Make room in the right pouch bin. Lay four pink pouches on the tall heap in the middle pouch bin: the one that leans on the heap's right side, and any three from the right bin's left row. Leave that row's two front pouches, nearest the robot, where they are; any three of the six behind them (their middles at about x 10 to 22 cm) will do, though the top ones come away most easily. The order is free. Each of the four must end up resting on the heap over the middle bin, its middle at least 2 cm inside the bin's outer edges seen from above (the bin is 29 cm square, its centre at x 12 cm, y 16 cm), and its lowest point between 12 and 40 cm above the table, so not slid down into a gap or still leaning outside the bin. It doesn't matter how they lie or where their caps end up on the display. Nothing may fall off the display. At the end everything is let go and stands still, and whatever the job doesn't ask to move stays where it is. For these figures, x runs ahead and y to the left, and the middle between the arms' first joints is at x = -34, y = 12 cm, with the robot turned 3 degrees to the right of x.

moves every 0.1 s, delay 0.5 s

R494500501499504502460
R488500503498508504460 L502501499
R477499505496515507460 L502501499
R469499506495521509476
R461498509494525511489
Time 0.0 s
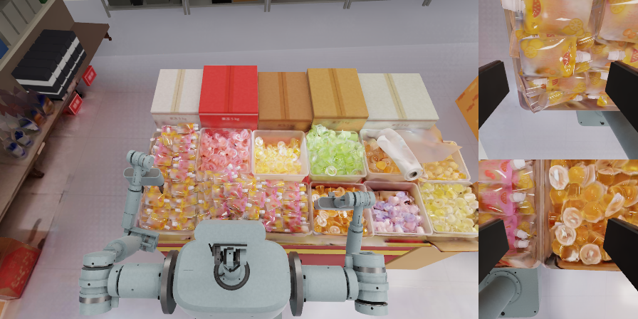C557 R593815385500596529600501496088e605805306 L386812407499600501600501497087e377793343

R457498509493528513500
R454497509494529514500
R454498509494529514500
R456498508493528513500e454491508
R458498508493528513500e458490505
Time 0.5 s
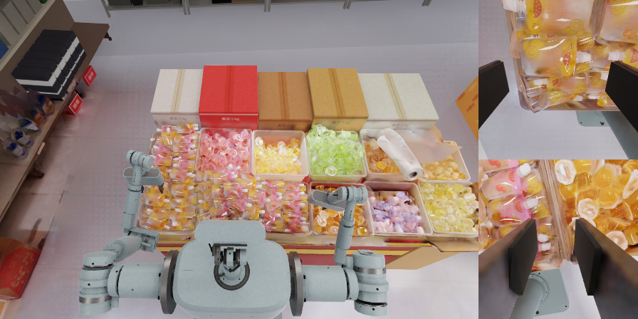C557 R583815387497597523594511467032e593805313 L386812407499600501600501497087e377793344

R462499507493529514500
R466500506493529514500
R466502506493526512500e472493495
R464503506494524511500e480495493
R461507507496516508500
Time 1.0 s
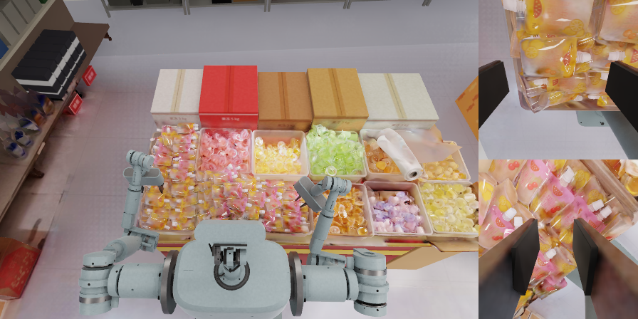C557 R561814391485597517555523420030e567802320 L386812407499600501600501497087e377793344

R456511509497509505500
R466511506498506504500e495501492
R478509503499503503500e510507495
R491506501
R497502499
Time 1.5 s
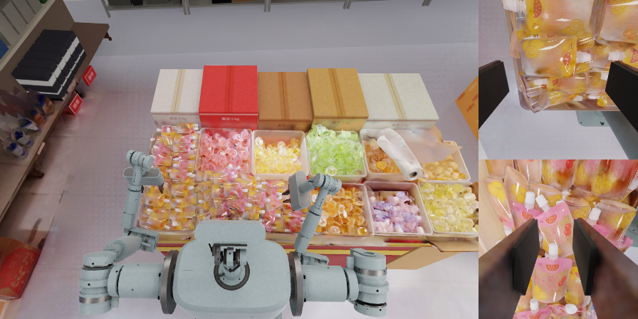C557 R544814397472594519502520402030e551798319 L386812407499600501600501497087e377793344

hold
hold
hold
R498500500
R496507500
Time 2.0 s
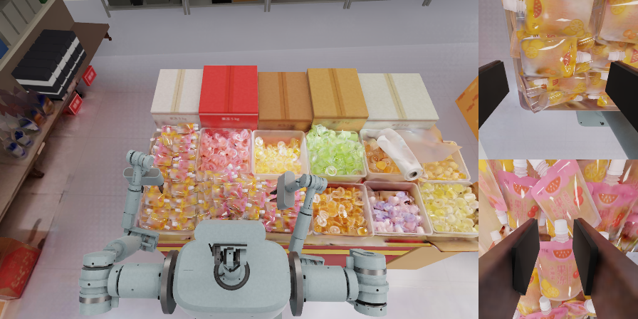C557 R531819399469593519492517402030e547798315 L386812407499600501600501497087e377793344

R493514500500500501500
R491519500e516509492
R491522501e523511493
R496519501500500500494
R496512500499500500494
R498505500499500500487e515505502
R499501500500500500487e520506504
R502501500500499500490
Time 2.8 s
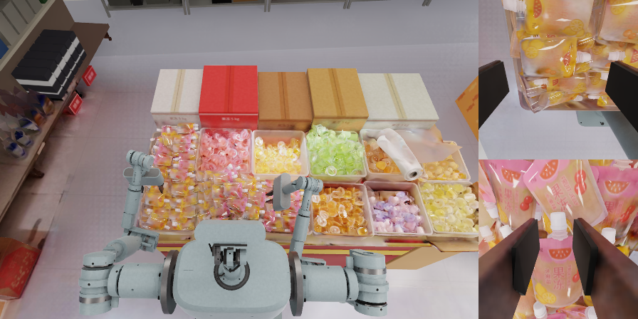C557 R527824400467592519492518402030e549800312 L386812407499600501600501497087e377793344

R501500500500500500491
R501500500500500500491
R500501500500500500504
R501494500
R502486500
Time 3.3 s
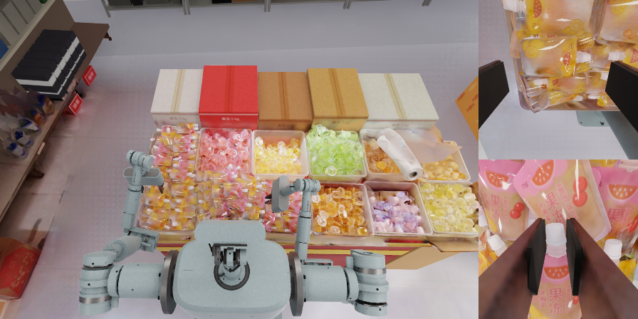C557 R526829400467593518492517402017e556802311 L386812407499600501600501497087e377793344

R501477504
R500469507e509495525
R499471509e512495526
R499477509
R499488505
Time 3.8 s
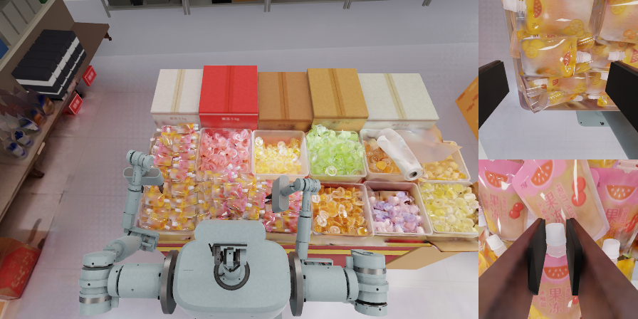C557 R526828399467593518492516402017e557802313 L386812407499600501600501497087e377793344

R499497502
hold
hold
R497493504496497499500
R495486507492495498500
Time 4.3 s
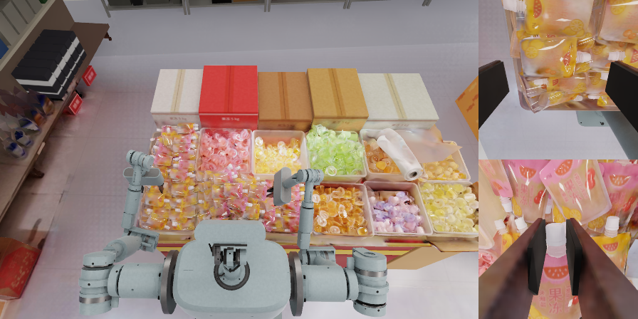C557 R527815403468593519491517402017e560799323 L386812407499600501600501497087e377793344

R483475519487492497500
R472468528482489495500
R460476535484490496500e487440566
R450487539488492497500e485436555
R462504528493494495500
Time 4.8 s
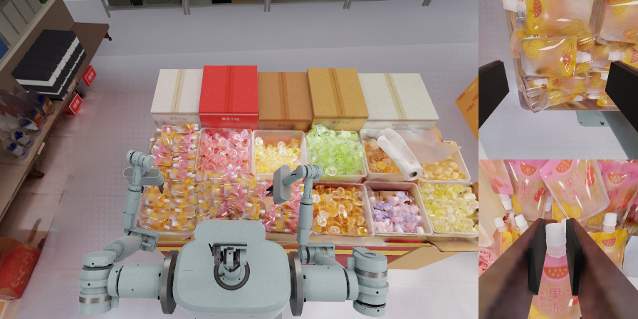C557 R526813404468594513494512401017e559795329 L386812407499600501600501497087e377793344

R474519515495496492500
R486517507498499493500
R496513501499500496500
R499507500500500498514
R500502500500500499511
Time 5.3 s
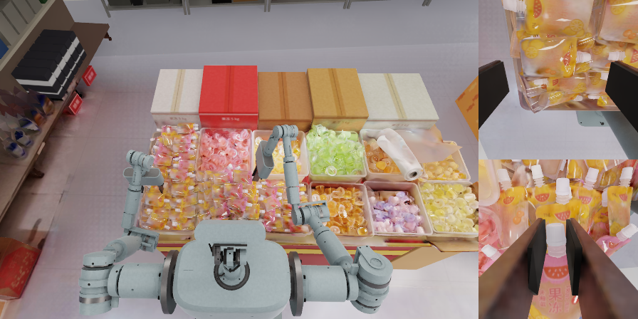C557 R508805420475595483510485402017e552770358 L386812407499600501600501497087e377793344

hold
hold
hold
hold
R503491500
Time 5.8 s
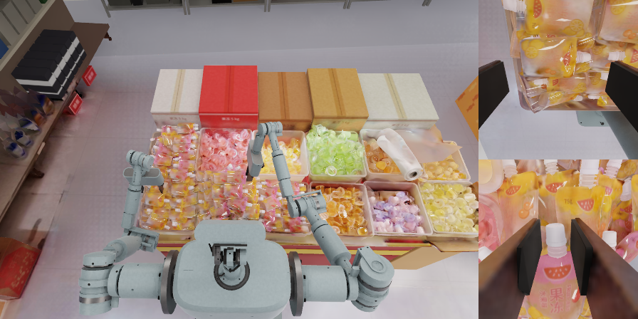C557 R503812423483596479510481402027e548762363 L386812407499600501600501497087e377793344

R506483500
R521480492502496501540
R535479483504492502540
R546490475506487502540
R552500469507483503521
R547520469507483503506
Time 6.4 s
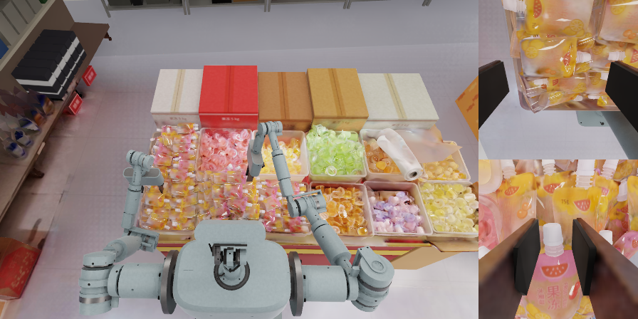C557 R504809422484596479511480403028e550764362 L386812407499600501600501497087e377793344

R540537470506484502500
R522546476504489501500
R508551485502494500500
R501538491501496500500
R499525494
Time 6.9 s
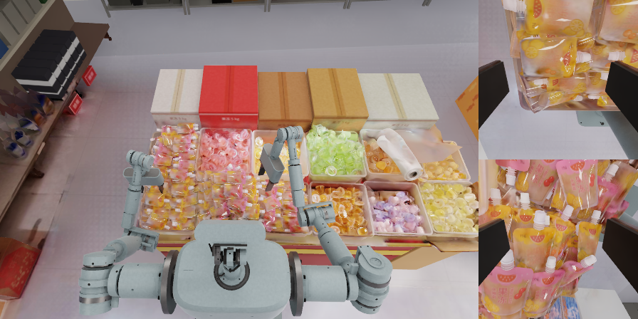C557 R523803410483597485534491406087e560776356 L386812407499600501600501497087e377793344

R499512498
R500502500
hold
hold
R499508498500499501500
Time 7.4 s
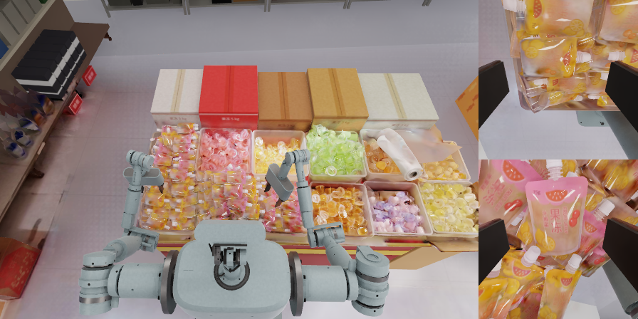C557 R531824401484598488548497413087e570792341 L386812407499600501600501497087e377793344

R498515497500499502500
R498521495
R497524495499499501500
R498519496499499500496
R499512497
R499505498499500500487
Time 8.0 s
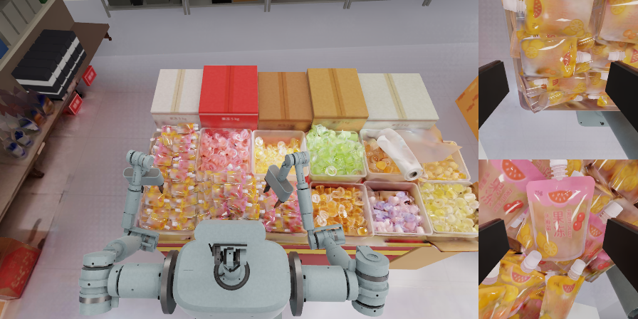C557 R531828401483598488549498413087e570793339 L386812407499600501600501497087e377793344

R499501499499500500494
R500500500500500500487
R500500500500500500494
R500500500500500500487
R500500500500500500487
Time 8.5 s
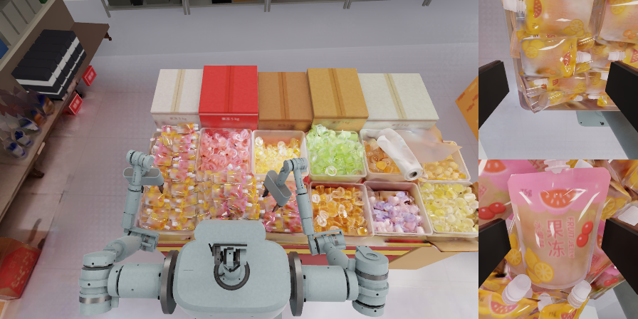C557 R529837399482598487550497413077e571796335 L386812407499600501600501497087e377793344

R500500500500500500487
R500500500500500500494
R506497501500500500494
R512495502500500500494
R517487503500500500504
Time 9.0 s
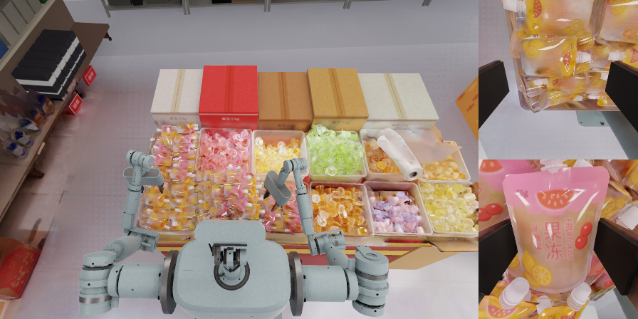C557 R529837399482598487550497413068e571796335 L386812407499600501600501497087e377793344

R520479504
R512466505
R505455503
R502463503
R500475503
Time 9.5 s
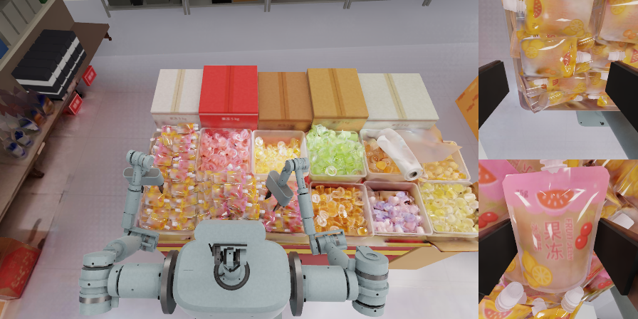C557 R533836398483597486550496414068e572796336 L386812407499600501600501497087e377793344

R500488502
R500497501
hold
hold
R494493501503504500500
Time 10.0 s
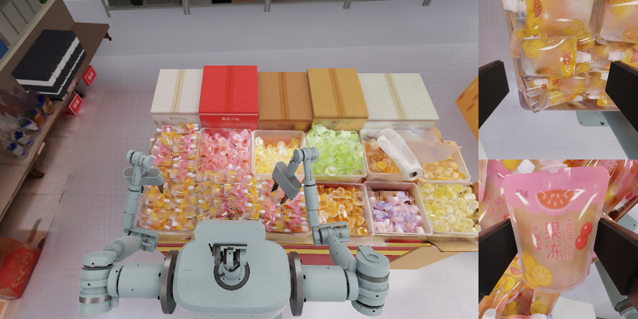C557 R538818400483598486550496414068e574791343 L386812407499600501600501497087e377793344

R487486502505508499500
R473476503507513498500
R461468504510518498500
R448469505510517499500
R439472505510516499500
R435480503508512499500
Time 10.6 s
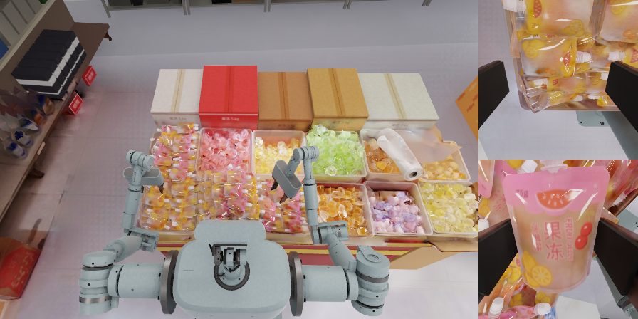C557 R537814400483598489546498411068e572790344 L386812407499600501600501497087e377793344

R433488503505508499500
R434493503504506499500e469480504
R433494502504506499500e472478506
R437497502504507498500
R437498502504507499500
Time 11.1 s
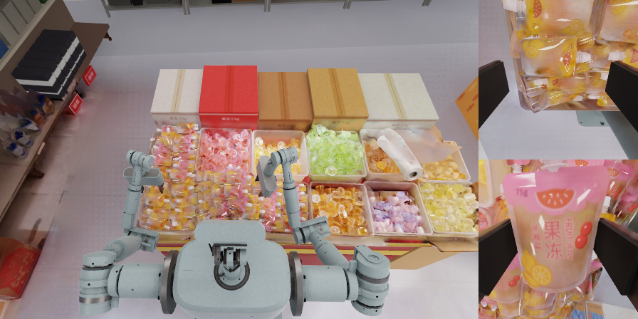C557 R508799404487598514514515402068e551784343 L386812407499600501600501497087e377793344

R455508502503504496500
R475519503502500491500
R489517502501500493500
R499512502501500495500
R500506501500500498515
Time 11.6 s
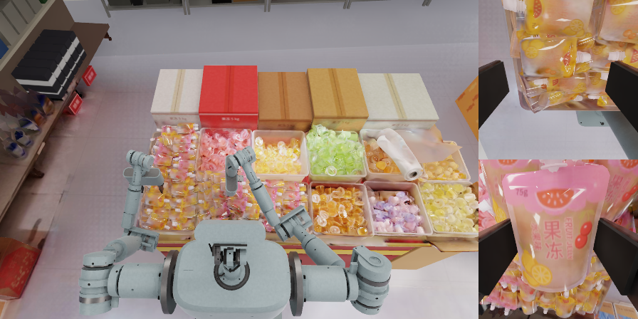C557 R476797407490597521501522402068e536775346 L386812407499600501600501497087e377793344

R500501501500500500515
R500500500500500500505
hold
hold
hold
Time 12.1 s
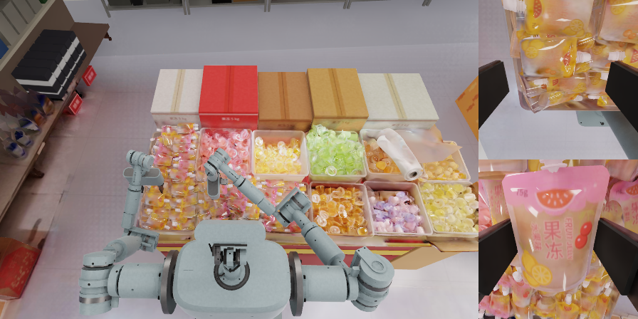C557 R465804407500597523502523403072e537765355 L386812407499600501600501497087e377793344

R503492499500500502500
R505484499500500504500
R524483501499501504494
R542484502498502505494
R555494506497505503487e532523499
R561502507495507501487e530522496
R562505507495507501487
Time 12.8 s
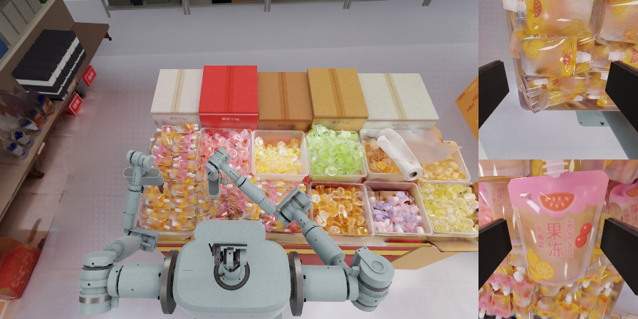C557 R466802407498597524502524403082e539765356 L386812407499600501600501497087e377793344

R564508508496507501487
R564508508497506501487
R564508508496506500487e532516493
R563515507495507500487e529517489
R558522506495508501487
